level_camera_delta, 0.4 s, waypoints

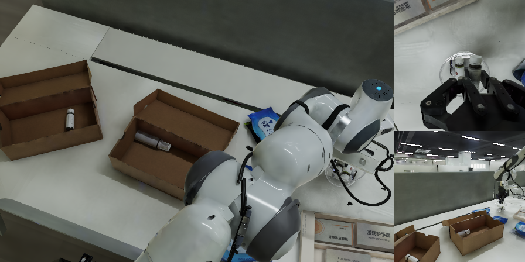R 418 1151 573, 4 100 -3, -87 5 50, 24. Camera 1253, 0 86 50, 100 0 0

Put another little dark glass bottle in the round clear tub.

R512499509503497505477
